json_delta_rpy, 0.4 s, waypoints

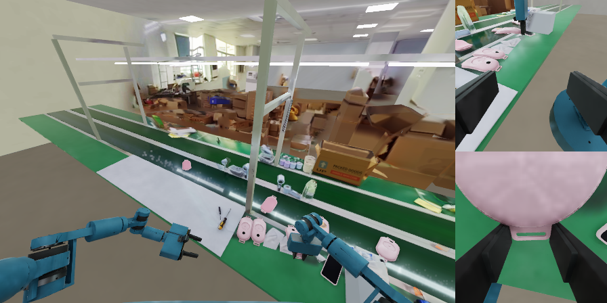R 486 -382 69, 0 0 -100, -16 -99 0, 38. L 474 139 169, -8 -93 -36, -100 8 0, 68. Base. Camera 53 -4 949, 87 0 -50, 0 -100 1

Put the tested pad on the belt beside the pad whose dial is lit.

{"right": {"position": {"x": -0.1, "y": 0.0, "z": -0.8}, "rotation": {"roll": -0.1, "pitch": 0.4, "yaw": -0.3}, "grip": 0.00}, "left": {"position": {"x": 0.1, "y": 0.1, "z": 0.4}, "rotation": {"roll": -0.2, "pitch": 0.0, "yaw": -0.5}, "grip": 0.93}, "base": {"forward": 15.2, "left": -12.9, "turn_left": 0.9}}
